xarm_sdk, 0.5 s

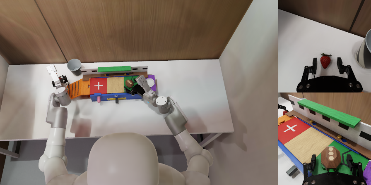R 592 -9 96, 68 64 -35, 68 -73 -1, 70. L 663 428 59, 74 36 -57, 43 -90 0, 45. Camera 1 -25 1228, 43 -2 -90, -3 -100 1
right.set_servo_cartesian([592.3, -9.5, 96.0, -178.7, -69.4, 41.9])
right.set_gripper_position(845)
left.set_servo_cartesian([662.9, 428.1, 58.6, -179.6, -55.2, 25.2])
left.set_gripper_position(549)

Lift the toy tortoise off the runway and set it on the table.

right.set_servo_cartesian([596.5, -5.6, 95.8, -179.6, -69.7, 42.6])
right.set_gripper_position(397)
left.set_servo_cartesian([663.0, 427.9, 58.7, -179.6, -55.1, 25.3])
left.set_gripper_position(561)
